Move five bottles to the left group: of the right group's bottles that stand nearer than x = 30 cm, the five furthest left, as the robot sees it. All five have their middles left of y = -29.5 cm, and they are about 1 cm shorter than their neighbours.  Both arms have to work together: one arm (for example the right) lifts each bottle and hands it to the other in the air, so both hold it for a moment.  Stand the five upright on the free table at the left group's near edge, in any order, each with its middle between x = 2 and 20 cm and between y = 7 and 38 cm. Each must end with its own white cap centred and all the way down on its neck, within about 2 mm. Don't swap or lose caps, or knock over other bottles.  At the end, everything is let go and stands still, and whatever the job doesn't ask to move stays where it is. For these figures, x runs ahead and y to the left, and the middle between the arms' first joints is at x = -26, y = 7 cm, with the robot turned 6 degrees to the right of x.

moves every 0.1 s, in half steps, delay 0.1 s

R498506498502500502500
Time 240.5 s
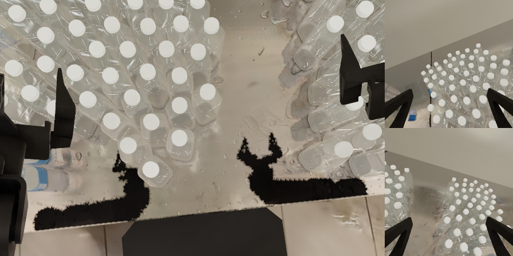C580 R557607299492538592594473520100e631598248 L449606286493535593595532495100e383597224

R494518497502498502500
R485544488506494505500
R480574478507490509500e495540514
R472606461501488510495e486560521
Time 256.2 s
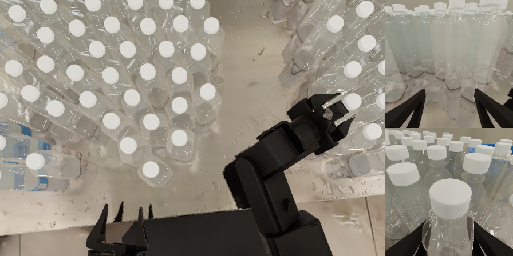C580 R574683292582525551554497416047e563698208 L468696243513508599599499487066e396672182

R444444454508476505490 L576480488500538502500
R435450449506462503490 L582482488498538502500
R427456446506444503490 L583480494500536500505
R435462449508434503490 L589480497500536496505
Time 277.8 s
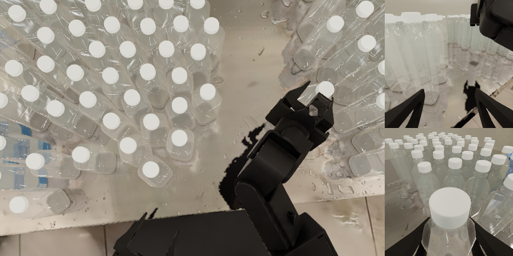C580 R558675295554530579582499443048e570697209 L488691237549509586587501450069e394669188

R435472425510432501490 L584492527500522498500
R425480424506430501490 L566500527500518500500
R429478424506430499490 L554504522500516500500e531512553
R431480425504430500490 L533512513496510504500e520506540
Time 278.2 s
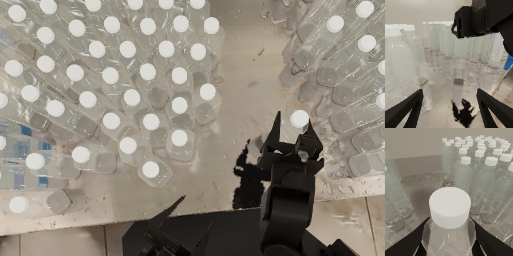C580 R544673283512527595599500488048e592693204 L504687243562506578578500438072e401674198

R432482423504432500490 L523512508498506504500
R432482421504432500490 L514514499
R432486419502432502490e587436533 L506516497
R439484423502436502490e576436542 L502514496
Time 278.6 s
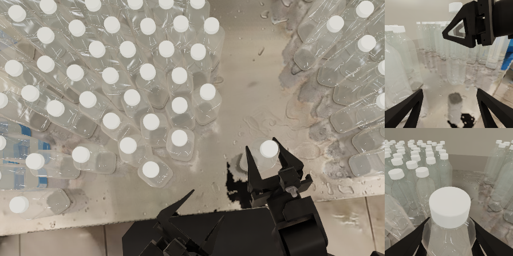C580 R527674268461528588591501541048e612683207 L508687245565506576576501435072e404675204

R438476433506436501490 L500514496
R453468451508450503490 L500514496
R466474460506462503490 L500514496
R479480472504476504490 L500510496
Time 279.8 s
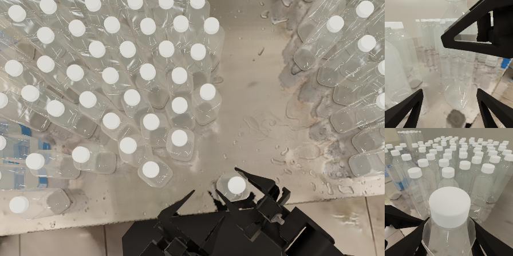C580 R514673256428527564567500574048e622672215 L508689245565508576576501435072e404675204

R500492498
R500496498
hold
hold
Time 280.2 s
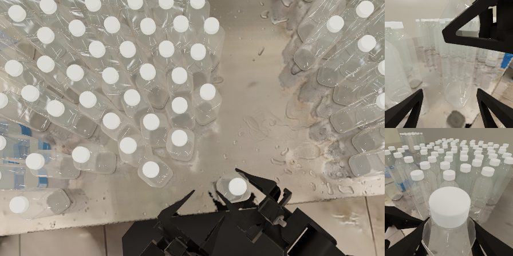C580 R514672255428526564566500575048e623671215 L508689245565508576576501435072e404675204

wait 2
R498500502 L509500509500502500500
R496500504 L518500518
R493500505 L538494544502504498500
R491500507 L554490562502508498500
R491502505 L542486563506504499500
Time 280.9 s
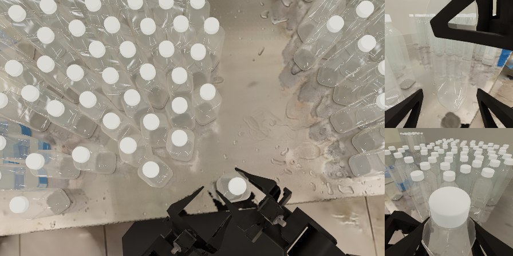C580 R514671256428527564566499575048e623671216 L514690248568510572573498431072e407676208

R491502505 L527488551506500499500
R492504503 L509496527
R492504503 L503496514
R492504503 L499492512504498498466
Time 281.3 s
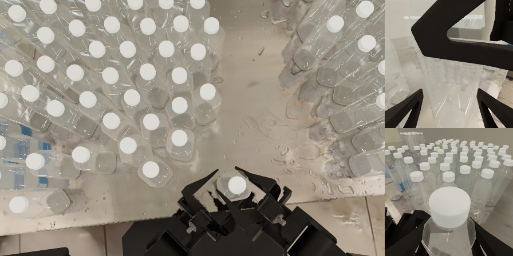C580 R514671256428526564566498575048e623671216 L519690254570509571571499430072e412677214

R492504503 L499492510504498498466
R494504503 L499492510502498500480
R498504500 L497492510502498500491
R498504500 L497490510504498498491
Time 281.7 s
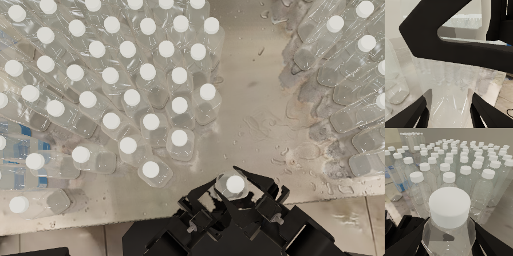C580 R513671257428526564566499575048e622672216 L519690255570510571571499430047e412677214

L499490508502498498491
L499492508
L499492506
R500502498498500500519 L500492504
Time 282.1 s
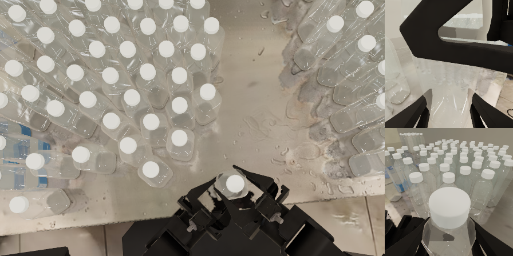C580 R513671257428526564566499575048e621672216 L519690255570510571571500430047e412677214

R500502496498500500519 L500492504
R507502493500500500514 L502494502
R513504489 L507498489
R531508477 L505500488
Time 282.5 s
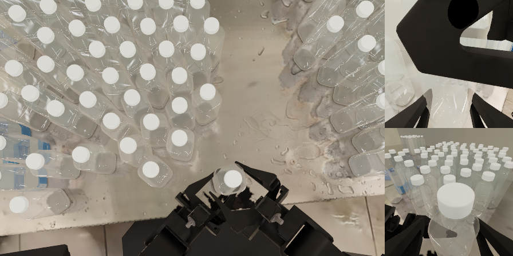C580 R513669256427523564566500575066e623672215 L518690257568509573573501432047e412677215

R546512464 L505500488
R556518466495504493500 L497500486
R553514473497508494500 L494500483498500500490
R546512503499520494500 L467500472500490500490
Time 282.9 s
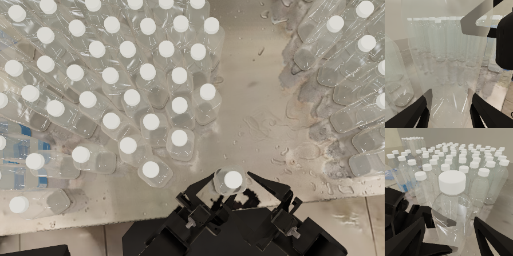C580 R519670252428523565567500574066e627669211 L518689257568508573573500431047e412677214

R542516526496528496500 L442504460500484500490
R537514552496538498500 L414512441494478501490
R535512568498548498500 L389514440496470504490
R533518574498550500500 L385514442496468502490
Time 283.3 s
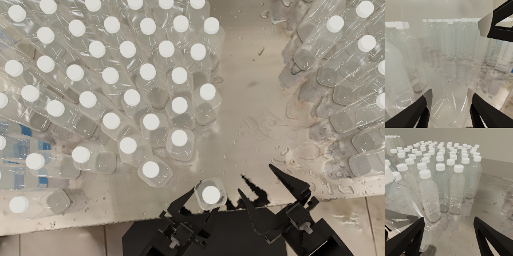C580 R527670259445524580582499557066e625672207 L507689250557507582582500443047e407677204

R536526576496550498500 L384514450496464502490
R542524583498552496496 L379514467498458502490
R541520587500552498500 L378512477500458504490
R541512591502552498500 L377518487498456504490
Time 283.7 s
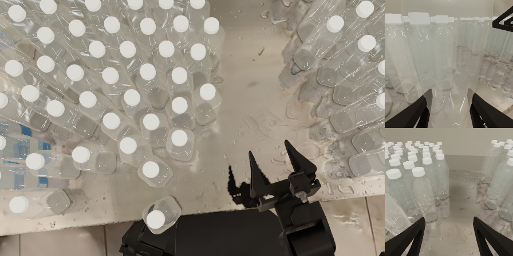C580 R534672272476526594597501524063e611683207 L484692242532508594595498468047e400675187

R543514591500552496500 L376516493500454504490
R543516591498552498500 L379512500500454504490
R547516591498554496500 L383510504500456504490
R549516589498554496500 L393506519501462506490
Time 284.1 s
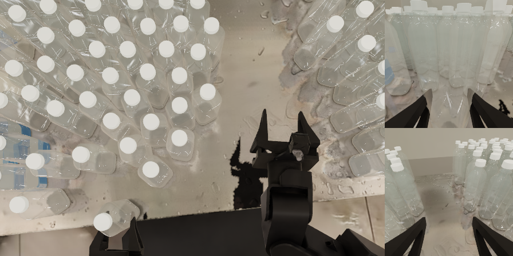C580 R542673289511525596599501488062e594691212 L461696241499510600600497501047e398673175

R547520589498552498500 L408502533503470506490
R547518587498550498500 L435502544503482506490
R548518585496550498500 L453508545501490506490
R546516577494546497500 L474514538501496506490
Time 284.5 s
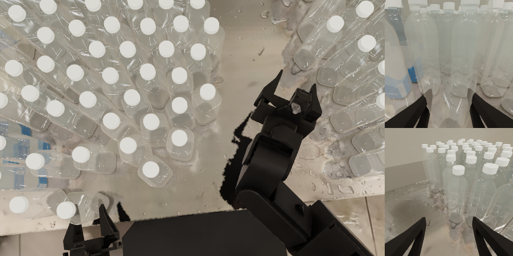C580 R550674304543524587589502455062e578693221 L447698247481510598598498519047e397672170

R541518571494540497500e446480559 L477514528503496506490
R537518554496532498500 L489516513
R530516543494524495500 L489516507
R522512524496516496500 L490510503
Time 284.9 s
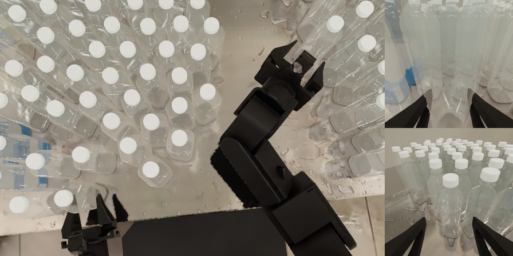C580 R556676316563525574576501435062e567690231 L445700251480509597598498521047e397672172

R514508516498510498500 L490508501
R511504507498506498500 L492504501
R510502505 L492504501
R510500505 L492504501
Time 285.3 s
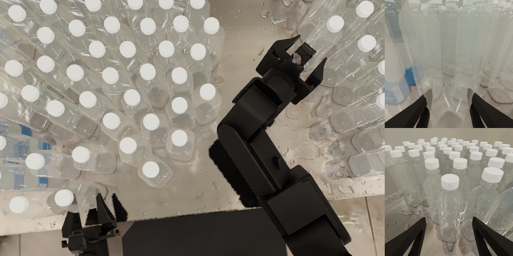C580 R557677318567525570572500431062e565689233 L445701251480509597598499521047e397672172

R510500505 L494504501
R510500505 L496502500
R508500503
R506502501
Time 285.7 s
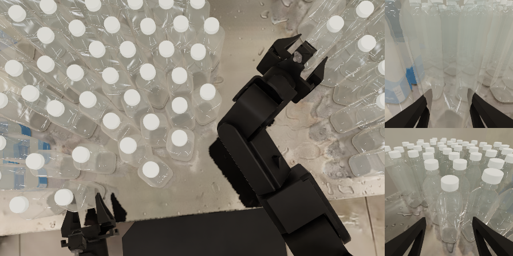C580 R558677319567525570572500431062e565689233 L444701251479509597598499521047e397672172

R504502500
R504500500
R504500500
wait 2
R508500505 L498500500500500502520
R511502509 L500500498500500502520
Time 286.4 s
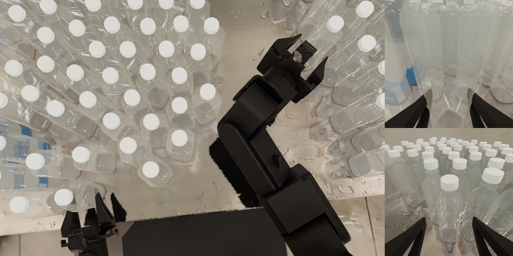C580 R558677319568525569572500430062e565689234 L444701251479509597598500521049e397672172

R524510523 L503502490498500500514
R537518532 L504506484
R548522539 L509502467
R542530540e521492512 L513506447
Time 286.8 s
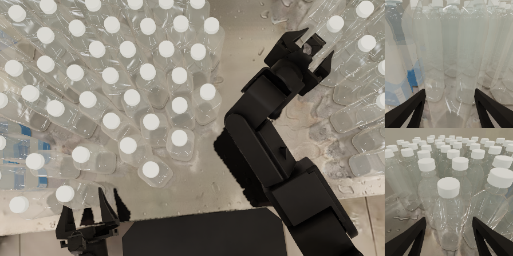C580 R563679324567527569571502430062e568687236 L444700250479507597598500521065e397672171

R531526531e502500498 L522506440496504498500
R524532517 L526504444496506498500
R505524507 L541500456494514497500
R496512502 L550496467494520499500
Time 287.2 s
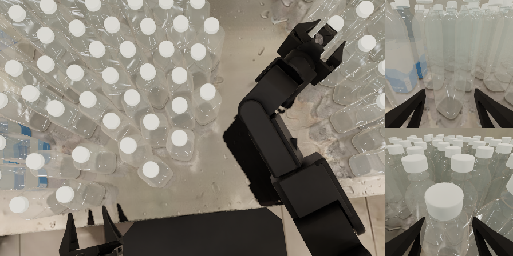C580 R570683329568524569571500430062e571686238 L448700241481506598598500519065e398672166

R494506501500498504476 L559492476496528500500
R494506501498498504476e483508488 L564488482498532500500
R494504499498500502488e481510488 L569484491498534500500
R493504493500500502490 L573484491496534500500
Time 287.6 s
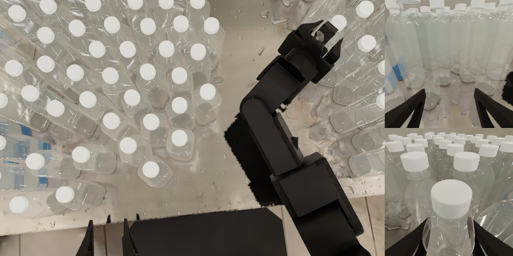C580 R570684330568525569571499430048e570686238 L460697237499507600600500501065e397672169

R487488491500498500490 L571486493498534500500
R487478487500498500491 L571486495498534500500
R473460473502494498490 L568488499498534500500
R459442464506488499490 L568486501498534500500
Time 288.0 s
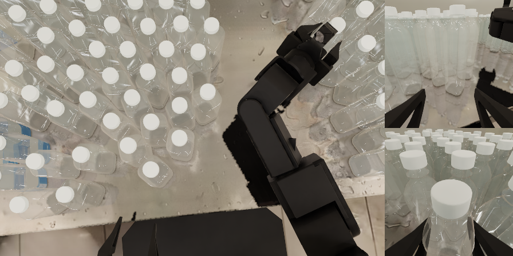C580 R569683328569528567570498429048e569687236 L475694237523507597597500477065e397673178

R443438446508474501490 L566486505498534502500
R439440429506464501490 L568486507498534500500
R439452413508452501490 L569484511500532500505
R451454409510446499490 L571486513500532498505
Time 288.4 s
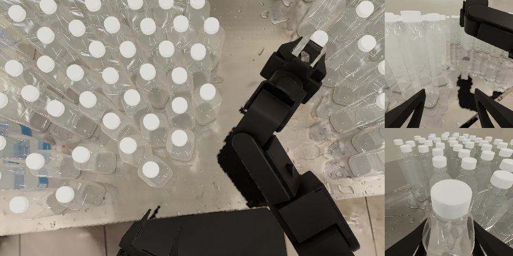C580 R556676317553529580583499445048e572691228 L489692239546509588589501454066e397672188

R455464405508442499490 L573484517500530496505
R449468404510440499490e606490449 L568492521500526498500
R444472404508438499490e605480458 L556496518500522498500
R445472404508438497490 L547506515498518502500
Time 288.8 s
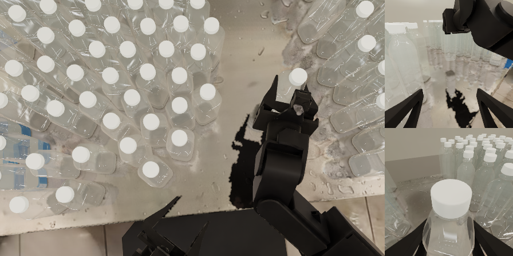C580 R544674300516529594599500483048e589692216 L502688243563506578578500437072e399672198

R448470402508440501490 L531512511498512504500
R446476400506440501490 L523510508498508502500
R446476400506440501490 L516512502498506502500
R446478400506440501490 L510510499
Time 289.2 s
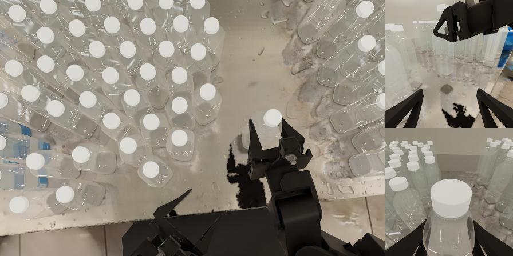C580 R531674282475528593596500526048e606686210 L507687245568507573573501431072e401672203

R447476404506442501490 L506512497
R449480406504444500490e561450512 L507512495
R458478421504452502490e547458517 L507512495
R465478434506458501490 L507512495
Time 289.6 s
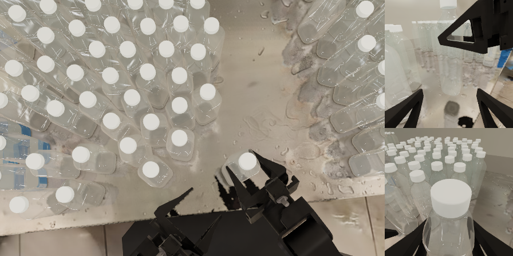C580 R519675262440529575578501562048e618678209 L507688246569507572572501431072e401672204

R477466468510474503490 L506508499
R488470483508486503490 L504504498
R493474491508492503490
R497474494508494503490
